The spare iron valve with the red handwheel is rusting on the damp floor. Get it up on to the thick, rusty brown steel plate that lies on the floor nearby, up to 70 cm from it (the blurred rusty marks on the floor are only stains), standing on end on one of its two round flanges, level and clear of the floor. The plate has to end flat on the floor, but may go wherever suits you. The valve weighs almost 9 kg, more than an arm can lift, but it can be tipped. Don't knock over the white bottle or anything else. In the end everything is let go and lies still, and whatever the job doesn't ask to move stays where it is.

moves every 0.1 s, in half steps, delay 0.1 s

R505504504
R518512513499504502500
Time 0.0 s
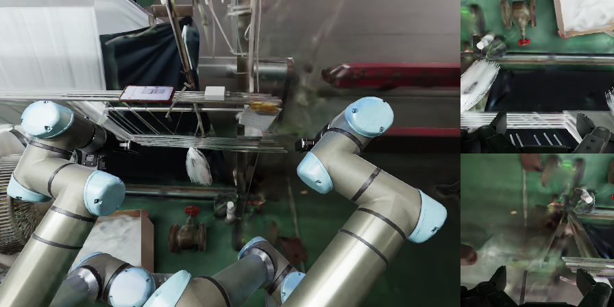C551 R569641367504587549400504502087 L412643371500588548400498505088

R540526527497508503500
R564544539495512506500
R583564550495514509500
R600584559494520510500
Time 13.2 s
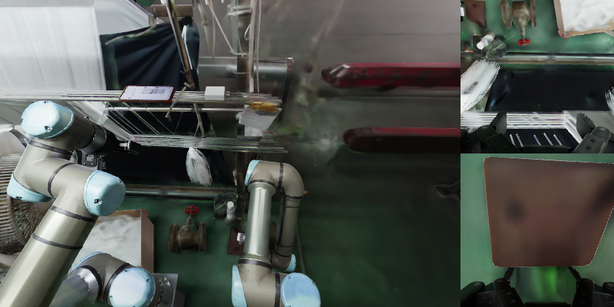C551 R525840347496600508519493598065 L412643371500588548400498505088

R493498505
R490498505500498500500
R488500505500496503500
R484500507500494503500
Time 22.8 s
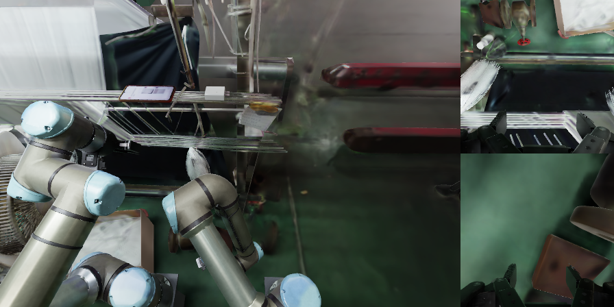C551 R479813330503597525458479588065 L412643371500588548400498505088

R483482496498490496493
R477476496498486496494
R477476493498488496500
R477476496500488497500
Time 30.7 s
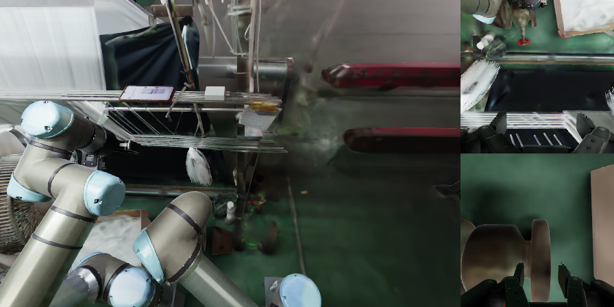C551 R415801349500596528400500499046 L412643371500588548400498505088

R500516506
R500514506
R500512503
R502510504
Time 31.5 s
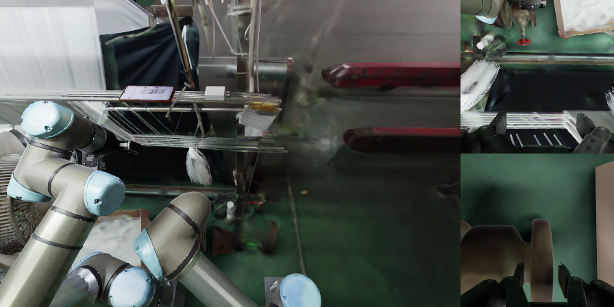C551 R415805350500596528400500499046 L412643371500588548400498505088

R500506503
R500506503
R499506502
R499506502
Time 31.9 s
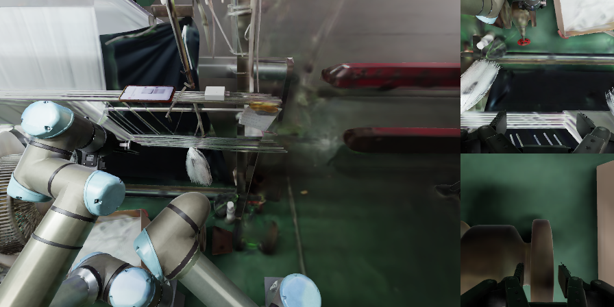C551 R415806350500596528400500499046 L412643371500588548400498505088

R500506503
R500506503
R500506503
R499506502
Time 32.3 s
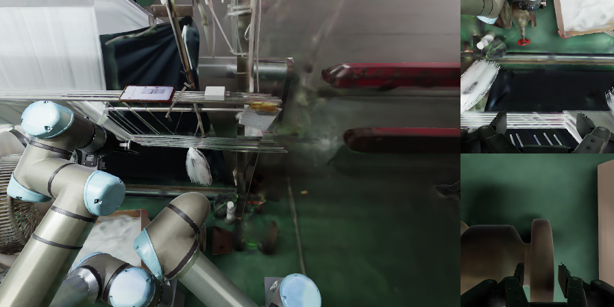C551 R415807351500596528400500499046 L412643371500588548400498505088

R502506501
R502506501
R502506501
R500504500
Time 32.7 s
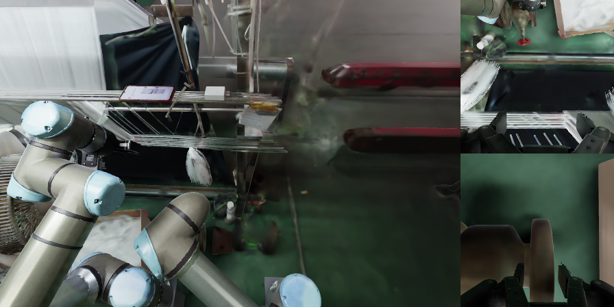C551 R415808351500596528400500499046 L412643371500588548400498505088

hold
R500500500499500502483
R500500500499500502483
R502500501500500500484
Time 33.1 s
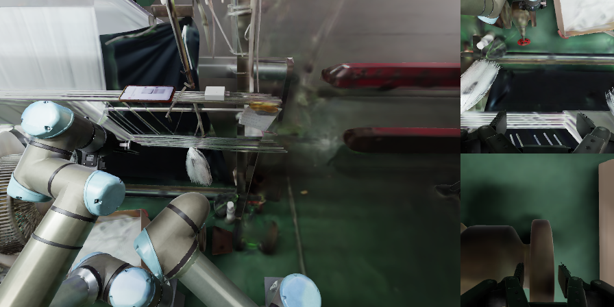C551 R415809351500596528400500499039 L412643371500588548400498505088

hold
hold
hold
hold
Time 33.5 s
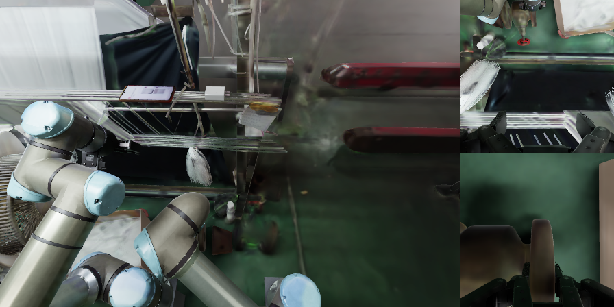C551 R415809351500596528400500499030 L412643371500588548400498505088

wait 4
R500500500500500500470
R500500500500500500470
R500500500500500500470
R502500501500500500471
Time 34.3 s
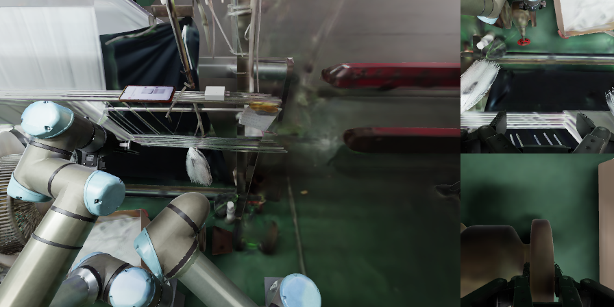C551 R415809351500596528400500499029 L412643371500588548400498505088

R502500501500500500471
R500500500500500500471
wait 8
R500500500496500507490
R498498499494502513490
R498498499491502516490
R499498502493502515490
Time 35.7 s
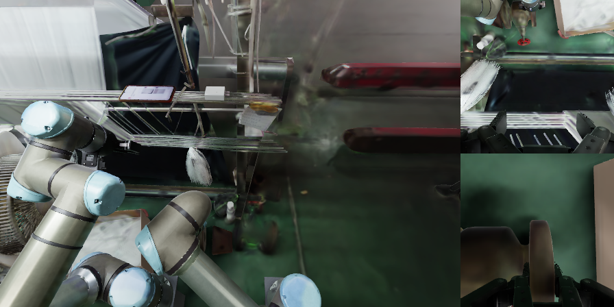C551 R415809351495597525400495499029 L412643371500588548400498505088

R499496502492502512490
R500496503495502509490
R502494504495502509490
R505490507495502509490
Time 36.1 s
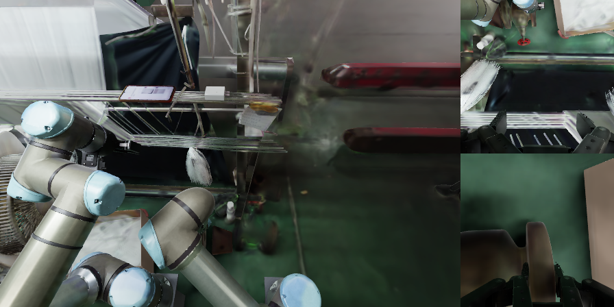C551 R414809351488597521401488500032 L412643371500588548400498505088

R506488508494502510490
R508488507495502509490
R509484508495500512490
R513482509494500513490
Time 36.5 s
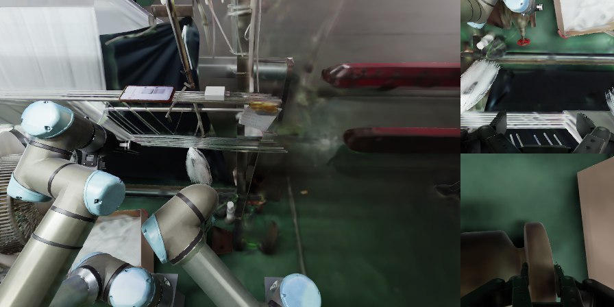C551 R415807351482597517402481502033 L412643371500588548400498505088

R516478511493500515490
R519476511491500516490
R518478510494500513490
R518480510494498513490
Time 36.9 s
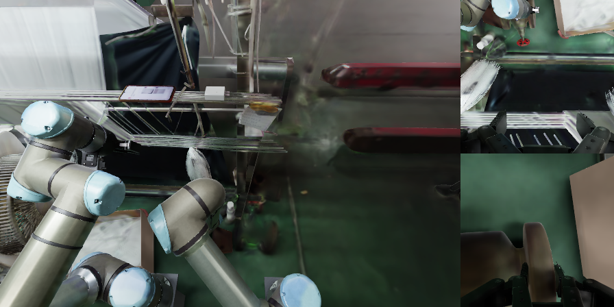C551 R418803353473596513404473503033 L412643371500588548400498505088

R519480508492498512490
R524476512490498515490
R522478511491500513490
R523478510493500515490
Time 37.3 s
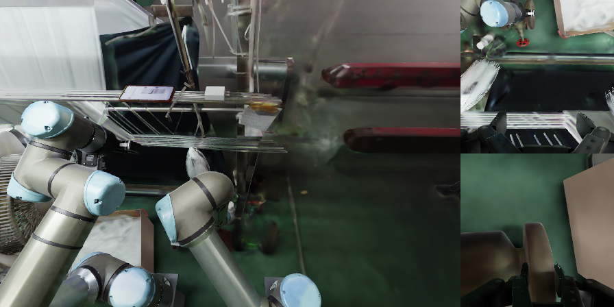C551 R422799355464593507407464503033 L412643371500588548400498505088

R523480510493498515490
R526478509491498516490
R526480509491498516490
R519486506494500510490
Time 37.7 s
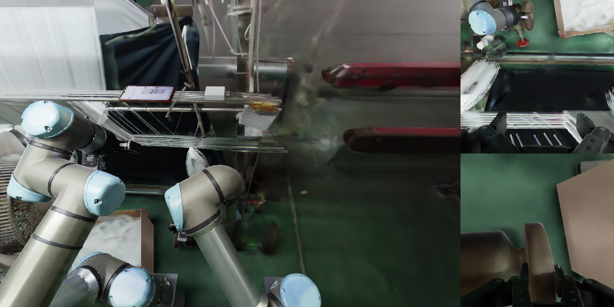C551 R426796356455589502411455504033 L412643371500588548400498505088

R517488504497498510490
R520488504495498512490
R529482506494498516490
R529482506494500516490
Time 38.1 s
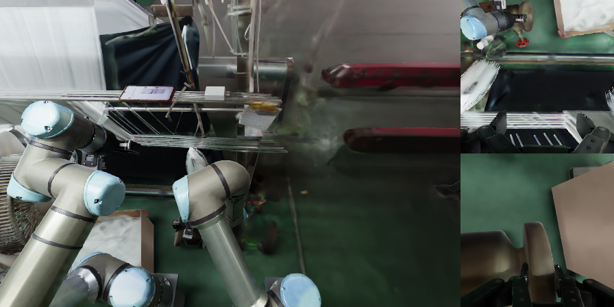C551 R429794357449586500414449505033 L412643371500588548400498505088

R523486504498500511490
R523488504498500511490
R525488505498500514490
R529486506498500517490
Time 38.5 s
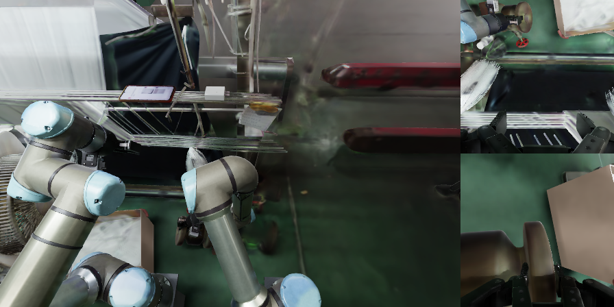C551 R433791358442582498418443506033 L412643371500588548400498505088

R530486505498500517490
R523490501498500511490
R523492501497498513490
R523492501497498513490
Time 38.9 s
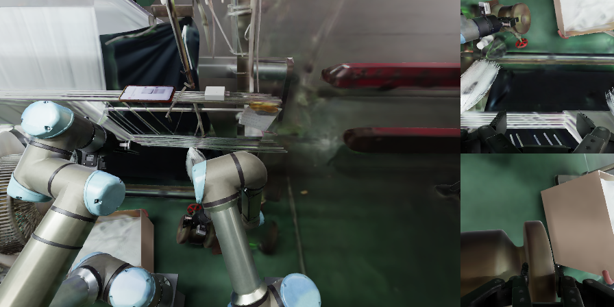C551 R438789360435576497424435506033 L412643371500588548400498505088

R530490502496498517490
R530490502497498516490
R523494501497498513490
R521494500498496511490
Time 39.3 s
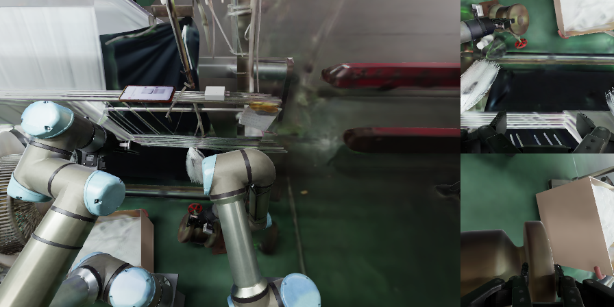C551 R443787360428569495431428506033 L412643371500588548400498505088

R526494501498496511490
R531494500497496513490
R527494502498496511490
R526496501498494509490
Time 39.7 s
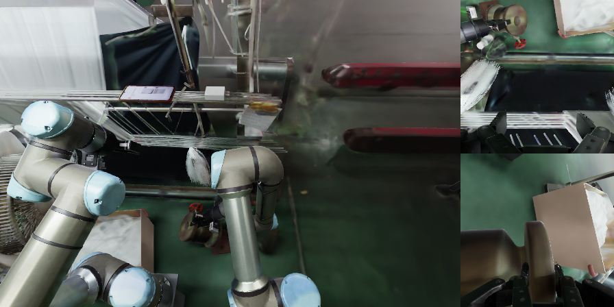C551 R448785361423564493436423506032 L412643371500588548400498505088

R528498501499492507490
R530498502500492506490
R526500501502494504490
R521500500500494503490
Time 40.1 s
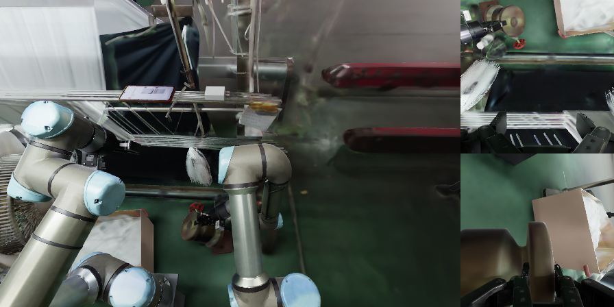C551 R453785362421560489440420502030 L412643371500588548400498505088

R520502498499494504490
R521502500499494504490
R518502500500494503490
R516502500
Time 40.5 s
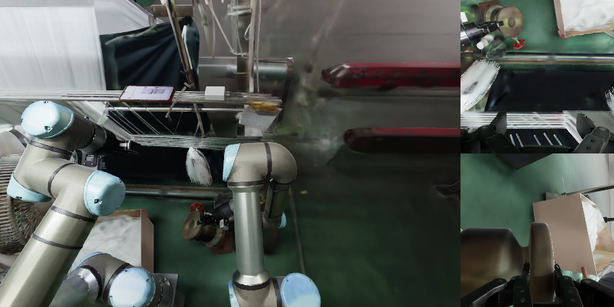C551 R457784362419557486442419500030 L412643371500588548400498505088

R513502500500496503490
R513502500
R513502500499496504490
R511502499499498504490
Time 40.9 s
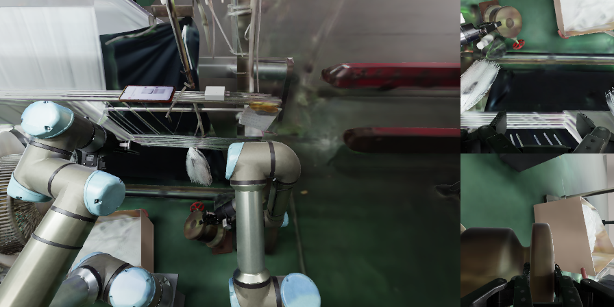C551 R459785363419556485443418499029 L412643371500588548400498505088

R510502501499498504490
R508502499499498504490
R507502498
R505502497
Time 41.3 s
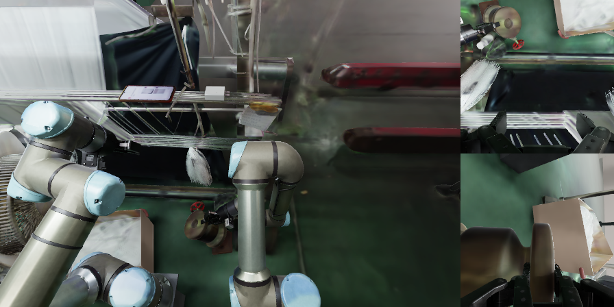C551 R460785363417554484445416499029 L412643371500588548400498505088

R505502497499498502490
R505502497
R507502498497498503490
R504502498
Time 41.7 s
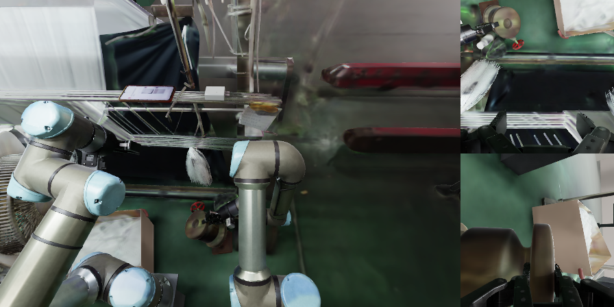C551 R462785363417553483447415499029 L412643371500588548400498505088

R504502498
R506502500499500502490
R506502500
R507502501500498503490
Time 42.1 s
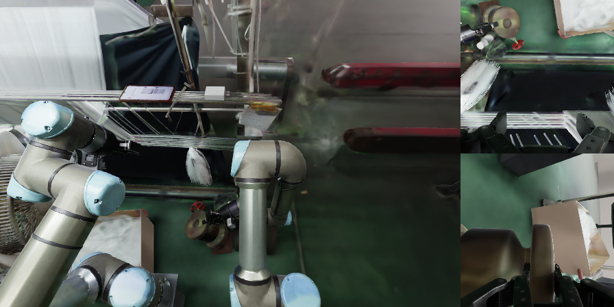C551 R462785363416552482448415500029 L412643371500588548400498505088

R506502502
R506502502
R506502502500500503490
R506502502
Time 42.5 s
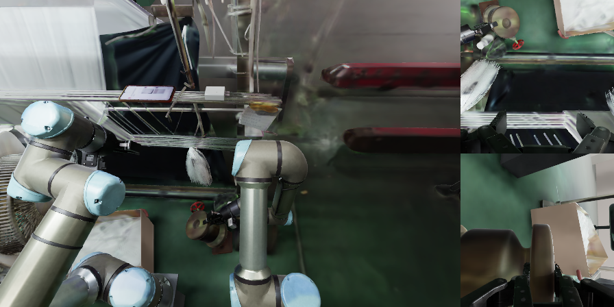C551 R463785363416551481449414499029 L412643371500588548400498505088

R503502503
R502502504
R502502504
R502502504
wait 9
R500502503501500498515
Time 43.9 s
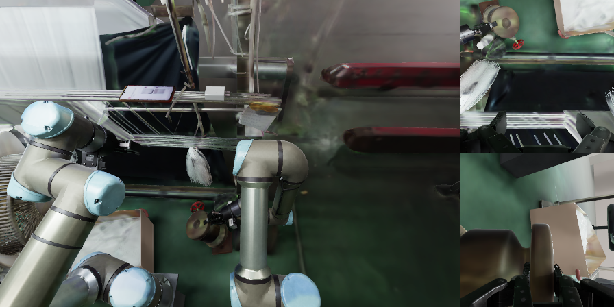C551 R463785363415549481450414499029 L412643371500588548400498505088

R500502503501500498515
R500502503501500498515
R500500500500500500510
R500500500
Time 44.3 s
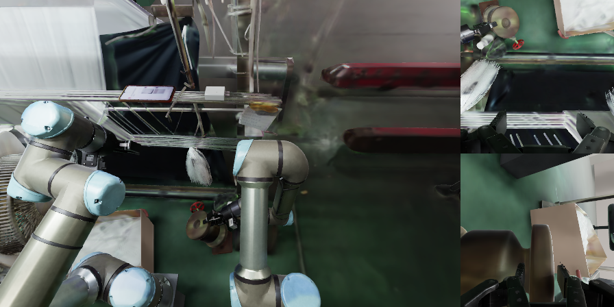C551 R464785363416550481449414499044 L412643371500588548400498505088

R500498494
hold
hold
hold
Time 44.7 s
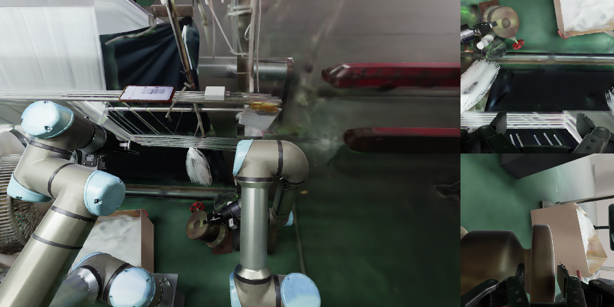C551 R464785362416550481449414500043 L412643371500588548400498505088

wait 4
R510494503
R519488506
R525486505
R525486505
R527486505
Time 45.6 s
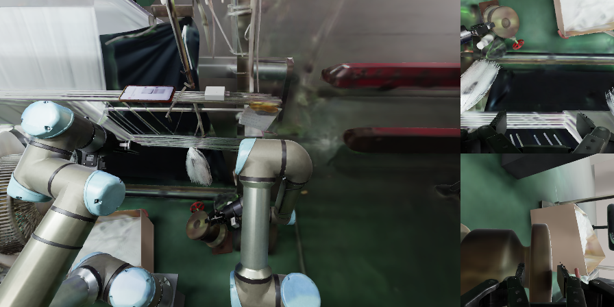C551 R467783363415550481449414499043 L412643371500588548400498505088

R529484506
R521488503
R508490497504508493500
R499492492507516485500
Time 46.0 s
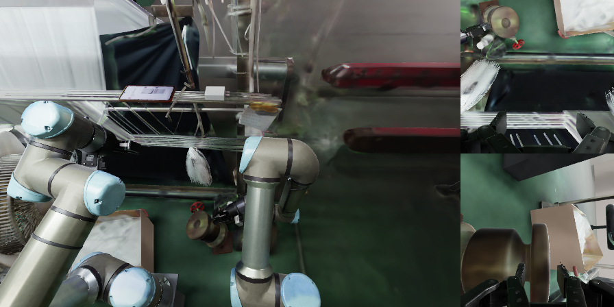C551 R471780364416550482449414499043 L412643371500588548400498505088

R495490485511524478500
R493488484511528475500
R492488482511530475500
R490490481511530475500
